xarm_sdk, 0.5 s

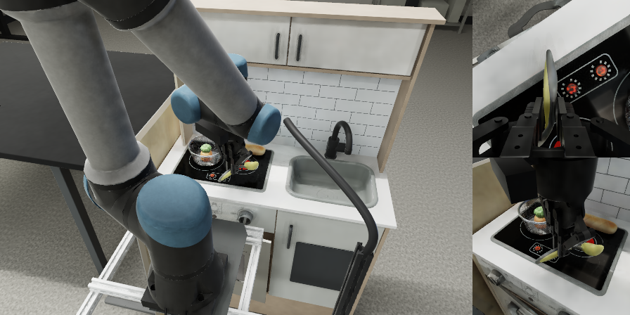R 330 -17 56, 0 0 -100, 55 84 0, 11. Camera -345 -182 632, 77 17 -62, 22 -98 0
arm.set_servo_cartesian([329.9, -16.9, 55.7, -179.8, -0.1, 146.8])
arm.set_gripper_position(109)

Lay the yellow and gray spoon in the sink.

arm.set_servo_cartesian([329.5, -16.8, 64.8, -179.7, 0.0, 147.0])
arm.set_gripper_position(2)
